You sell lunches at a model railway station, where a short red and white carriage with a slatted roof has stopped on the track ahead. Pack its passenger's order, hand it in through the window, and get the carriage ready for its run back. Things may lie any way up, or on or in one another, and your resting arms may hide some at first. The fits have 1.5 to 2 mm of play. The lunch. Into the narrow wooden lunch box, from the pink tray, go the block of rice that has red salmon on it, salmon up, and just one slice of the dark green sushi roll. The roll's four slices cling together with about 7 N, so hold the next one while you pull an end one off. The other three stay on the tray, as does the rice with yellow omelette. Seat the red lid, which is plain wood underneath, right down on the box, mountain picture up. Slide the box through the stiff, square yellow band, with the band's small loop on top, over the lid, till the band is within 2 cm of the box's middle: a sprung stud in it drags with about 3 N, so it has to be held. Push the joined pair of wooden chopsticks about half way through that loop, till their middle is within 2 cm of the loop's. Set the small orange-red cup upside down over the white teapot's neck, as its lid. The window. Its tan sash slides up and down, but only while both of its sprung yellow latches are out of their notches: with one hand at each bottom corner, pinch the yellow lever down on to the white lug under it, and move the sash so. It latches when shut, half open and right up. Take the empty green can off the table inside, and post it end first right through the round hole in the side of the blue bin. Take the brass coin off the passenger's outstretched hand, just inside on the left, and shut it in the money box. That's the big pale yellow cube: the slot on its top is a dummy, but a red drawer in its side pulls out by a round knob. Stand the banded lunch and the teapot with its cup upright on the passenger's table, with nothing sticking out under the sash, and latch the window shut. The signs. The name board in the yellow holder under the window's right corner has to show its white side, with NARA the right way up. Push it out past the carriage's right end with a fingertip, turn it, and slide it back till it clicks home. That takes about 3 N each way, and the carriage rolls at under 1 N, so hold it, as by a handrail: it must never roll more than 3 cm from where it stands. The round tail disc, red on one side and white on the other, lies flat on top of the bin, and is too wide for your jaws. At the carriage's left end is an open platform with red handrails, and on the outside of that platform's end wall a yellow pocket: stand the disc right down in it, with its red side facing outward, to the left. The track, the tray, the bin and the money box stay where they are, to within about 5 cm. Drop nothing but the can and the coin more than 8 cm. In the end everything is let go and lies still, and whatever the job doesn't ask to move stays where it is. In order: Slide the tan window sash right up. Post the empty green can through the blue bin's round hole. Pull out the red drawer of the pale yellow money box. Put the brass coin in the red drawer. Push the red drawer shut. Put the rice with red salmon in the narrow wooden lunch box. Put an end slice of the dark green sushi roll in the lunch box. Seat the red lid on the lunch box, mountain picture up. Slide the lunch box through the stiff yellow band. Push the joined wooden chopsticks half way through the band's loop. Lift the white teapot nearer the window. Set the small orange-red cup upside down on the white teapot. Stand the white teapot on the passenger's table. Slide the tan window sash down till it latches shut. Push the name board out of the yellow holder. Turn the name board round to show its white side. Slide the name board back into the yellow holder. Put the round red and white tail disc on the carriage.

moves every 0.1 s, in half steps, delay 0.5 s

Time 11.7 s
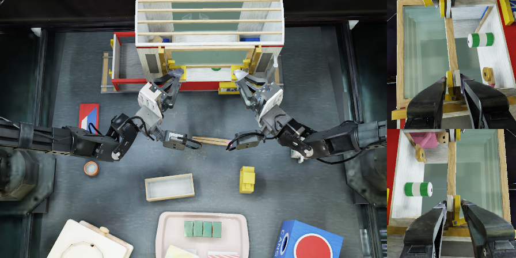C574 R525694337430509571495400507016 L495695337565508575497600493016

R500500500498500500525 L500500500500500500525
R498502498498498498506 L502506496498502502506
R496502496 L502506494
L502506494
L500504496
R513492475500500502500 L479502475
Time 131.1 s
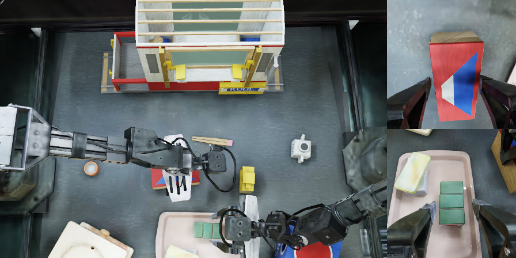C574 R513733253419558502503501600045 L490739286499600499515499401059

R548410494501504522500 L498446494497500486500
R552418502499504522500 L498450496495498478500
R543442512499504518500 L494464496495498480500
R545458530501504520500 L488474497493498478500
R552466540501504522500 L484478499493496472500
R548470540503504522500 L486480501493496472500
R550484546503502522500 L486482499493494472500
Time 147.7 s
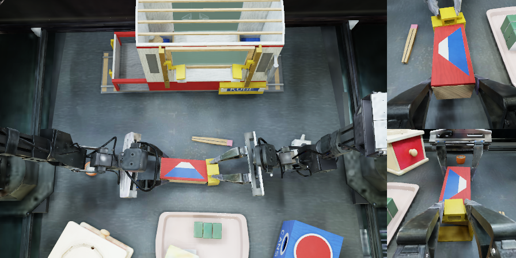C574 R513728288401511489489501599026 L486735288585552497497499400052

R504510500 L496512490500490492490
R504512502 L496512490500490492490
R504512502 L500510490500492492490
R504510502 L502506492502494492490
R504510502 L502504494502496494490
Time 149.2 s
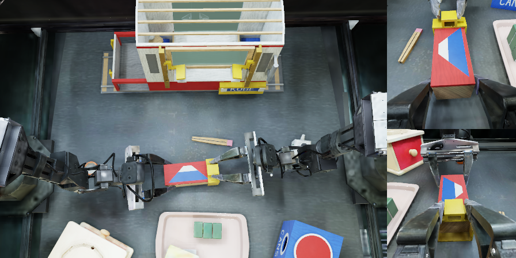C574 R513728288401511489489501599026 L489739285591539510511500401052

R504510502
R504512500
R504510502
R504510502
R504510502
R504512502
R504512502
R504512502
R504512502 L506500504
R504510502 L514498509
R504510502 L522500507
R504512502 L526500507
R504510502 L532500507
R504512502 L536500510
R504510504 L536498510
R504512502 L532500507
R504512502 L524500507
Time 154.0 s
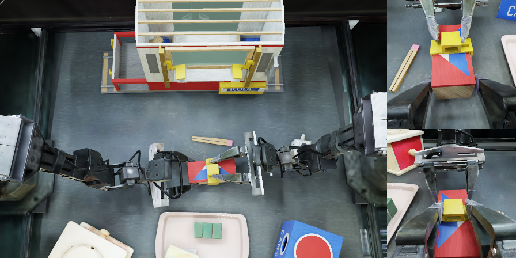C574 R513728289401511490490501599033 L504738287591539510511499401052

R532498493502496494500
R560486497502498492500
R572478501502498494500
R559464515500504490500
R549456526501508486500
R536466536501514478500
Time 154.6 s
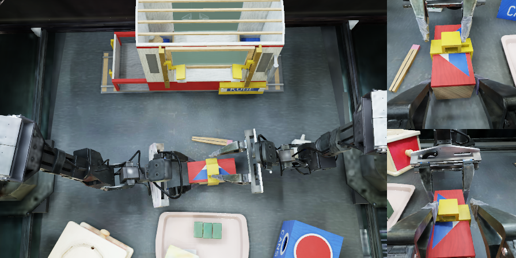C574 R513728290401511491491501600041 L504738287591539510511499401052

R532486540501516470500
R530514545500518466500
R528530545500518466500
R519524533499514478500
R507518520501508486500
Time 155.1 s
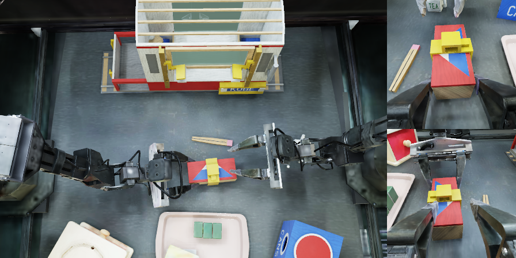C574 R525724294403523494495502600041 L504738287591539510511499401052

R499514516500506492500
R497514516500506494500
R495514512502504494500
R494508510502502496500
R494506508
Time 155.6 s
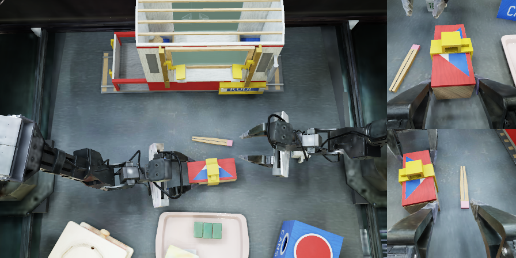C574 R532730303412547506508502600041 L504738287591539510511499401052

R494504508502502500500
R494504508502502500500
R494504504502500498500
R492502504
R490496502
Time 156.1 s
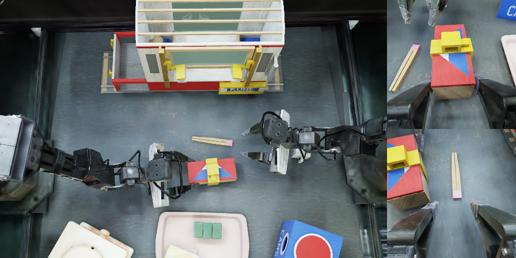C574 R534736306417555510513502599041 L504738287591539510511499401052

R488490499
R488488497
R488488497
R488488497
R488488497
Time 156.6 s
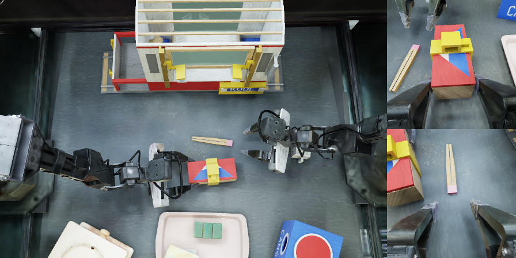C574 R534739308419558512515502599041 L504738287591539510511499401052

R490490498
R494492498
R494494498
R496496498
R498496500
R498496500
hold
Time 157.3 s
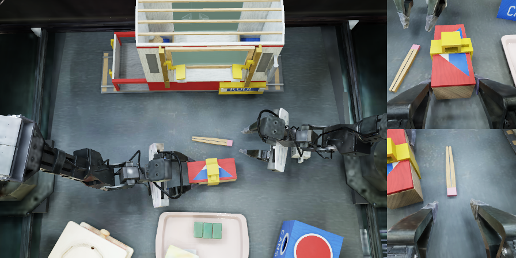C574 R534738308419557512515501599041 L504738287591539510511499401052

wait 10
R482512499500498500491
R464518500498498500491
R460524498498496500494
R472516497
R478518495
R480520495500498500500
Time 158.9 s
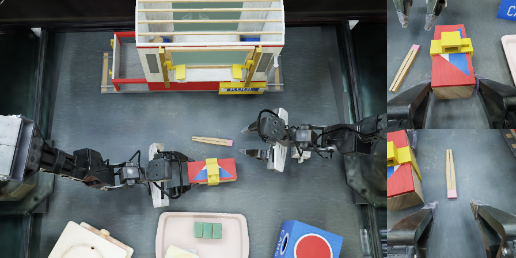C574 R533737308418556512514501599040 L504738287591539510511499401052

R480520493
R482512493
R488514493
R492518498
R494518498
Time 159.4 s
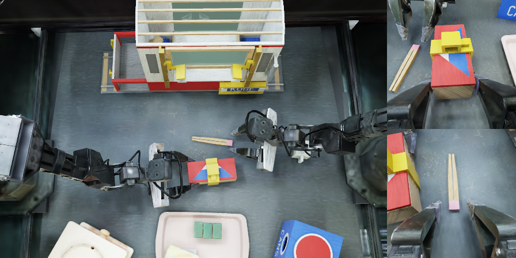C574 R526741308418556510513501599033 L504738287591539510511499401052

R496512502
R500508508500500498500
R500506506
R500506506
R502504508
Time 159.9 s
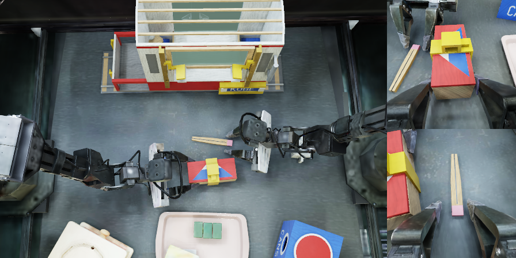C574 R524744308418556510512501599033 L504738287591539510511499401052

R504506506
R502504506
R502504506
R504504506
R504506504
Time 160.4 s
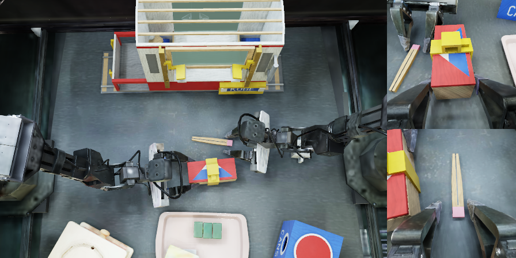C574 R523744308417556509511501599033 L504738287591539510511499401052

R504506504
R504506504
R504506504
R502504502
R504504500
R502504502
R504504502
R504504500
R502504500
R504504502
hold
R504504500
R502504500
R502504500
R502508500
R502512500
R502510500
R504512500
R504510498
R506512498
R506510496
R508512498
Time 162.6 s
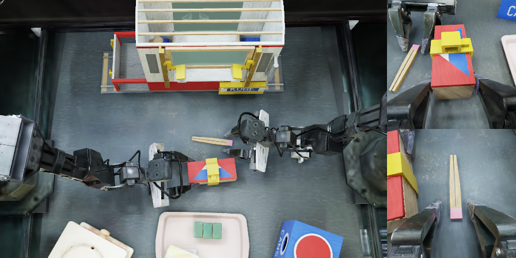C574 R523744308417555509512501599033 L504738287591539510511499401052

R506510496
R506512496
R506510498
R506512496
R508512498
R508512498
R506510496
R506510496500500496467
R506510498500500496467
R506510496500500496481
R508510496500500496486
R506510496500498496486
R506512496500498496486
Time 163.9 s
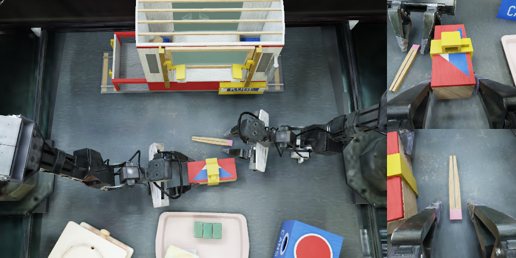C574 R523744309417554510512501599026 L504738287591539510511499401052

R516468491
R523426485498496498490
R539396470498490504490
R554392456498486510490
R564418451498482506490
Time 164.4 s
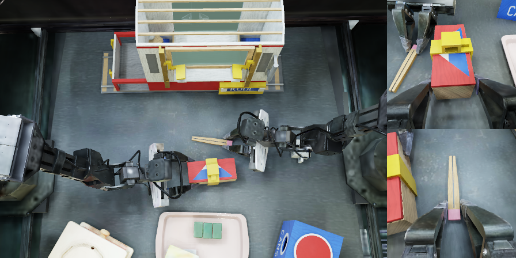C574 R522744309417554510513501599015 L504738287591539510511499401052

R564440449500482504490
R560456453502482502490
R558478453504482498490
R554494454506482494490
R546502454506482492490
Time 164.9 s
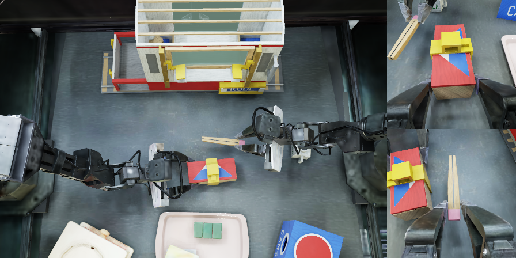C574 R530729305417555505509504600015 L504738287591539510511499401052

R538502460504484494490
R528502467502488496490
R519506471502488496490
R515510471502488496490
R513512473502490496490
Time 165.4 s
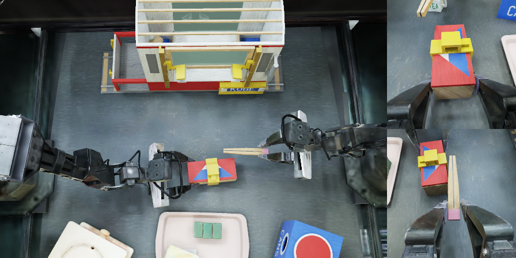C574 R543723297417556498500503600015 L504738287591539510511499401052

R509510474502490498490
R503510478500492498490
R495510482
R491510484
R491504484
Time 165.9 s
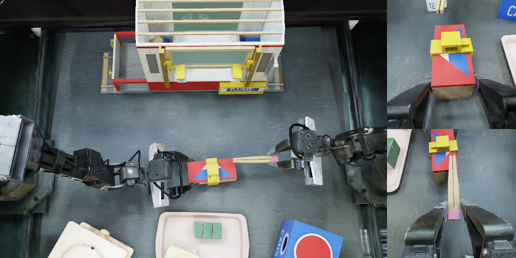C574 R548724294420560495495502600015 L504738287591539510511499401052

R491498484
R493496486500494504490
R493494486500494504490
R493494486500494504490
R495496486
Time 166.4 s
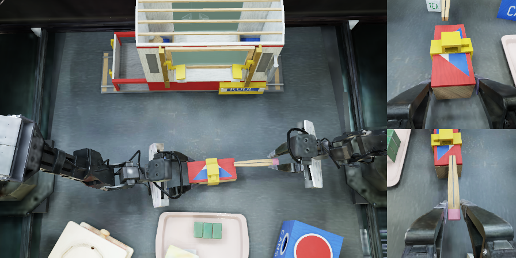C574 R548727292421562495494501600015 L504738287591539510511499401052

R495494488
R496496492
R498498496
R496496500
R496496500
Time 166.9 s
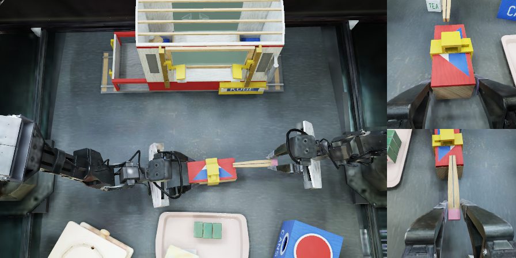C574 R548727292421561494493501600015 L504738287591539510511499401052

hold
hold
hold
hold
R498506502500498500490
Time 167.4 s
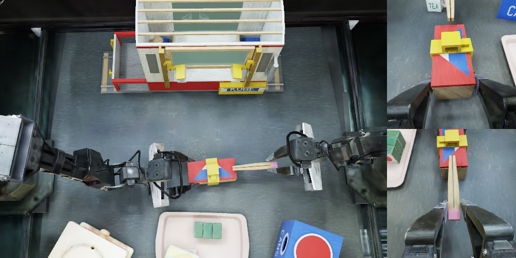C574 R548726291421560492491501600015 L504738287591539510511499401052

R496512506500496500490
R496510508
R493510512500500502490
R492510510498498502490
R488506507
R486502507
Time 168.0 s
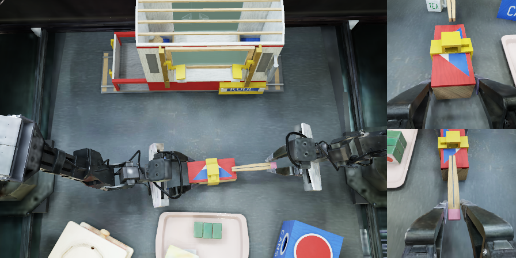C574 R547727290421560491490501599015 L504738287591539510511499401052

R490502506
R496502504
R498500504
hold
hold
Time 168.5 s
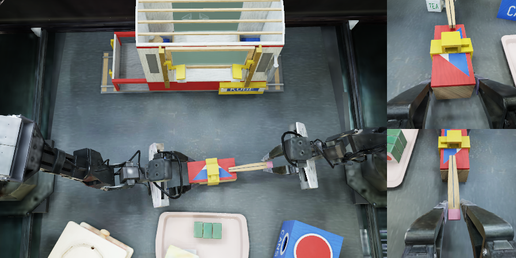C574 R545728291420559489487501599015 L504738287591539510511499401052

R502502506
R502502502
hold
hold
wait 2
R496500500
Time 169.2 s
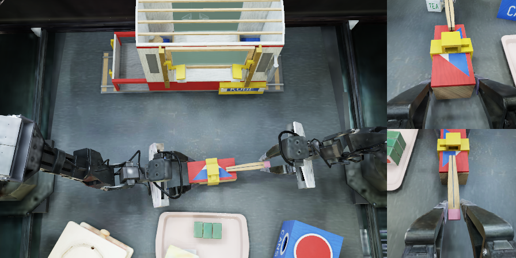C574 R544728291420559489487501599015 L504738287591539510511499401052

R492500498
R486500495
R480498493500498500490
R478498491
R480498491
R482498491
R484496491
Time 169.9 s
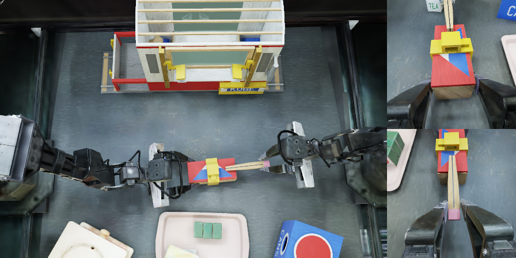C574 R543729292420559490488502599015 L504738287591539510511499401052

R484498491
R480496491
R480498493
R478496493
R484496493
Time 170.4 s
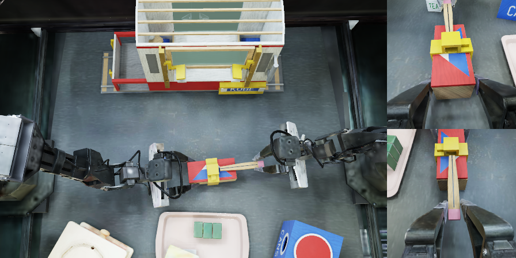C574 R540729291420560490488502599015 L504738287591539510511499401052

R486492495
R486490497500500504490
R486492499
R486490497
R486490497
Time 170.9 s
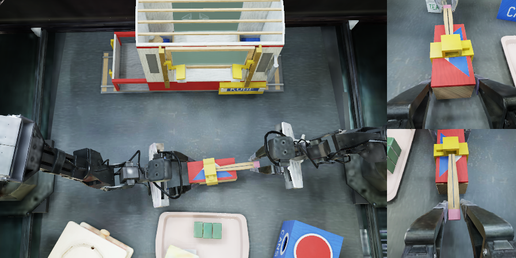C574 R538730291421560490488502599015 L504738287592539510511499401052

R488490497
R488490497
R488492497
R488490497
R488490497
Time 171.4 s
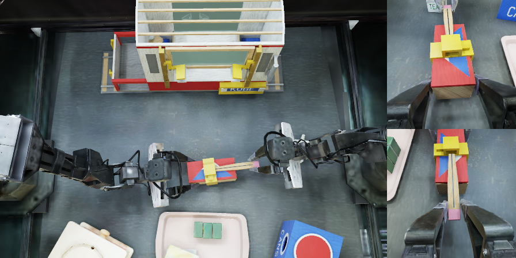C574 R537730291421560490488501599015 L504738287592539510511499401052

R488492497
R488490497
R488490497
R488490497
R488490497
R488492497
R488490497
R500488498
R512488501
R522488501
R528490501
R528496501
R526498501
R526500501
R524498501
R526500501
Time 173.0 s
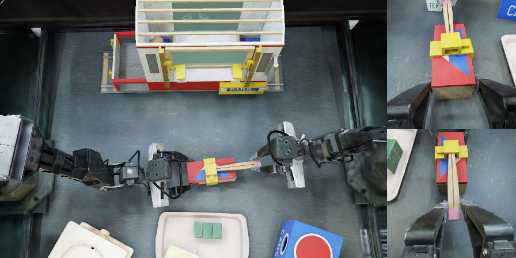C574 R538728291420559490488501599015 L504739287591539510511499401052

R524498503
R518500503
R512502501
R510506498
R508506498
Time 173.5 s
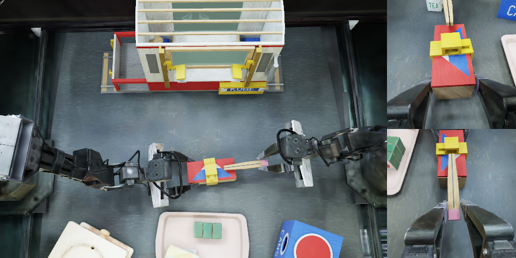C574 R543727292419558489488501599015 L504739287591539510511499401052

R506504500
R506504498
R506504498
R504504498
hold
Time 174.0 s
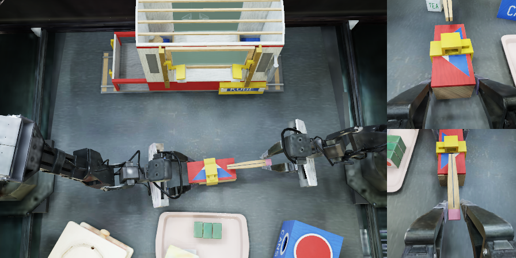C574 R544726292419558489488501599015 L504739287591539510511499401052

hold
hold
R502502500502498496490
R500502500
R498502502500500496490
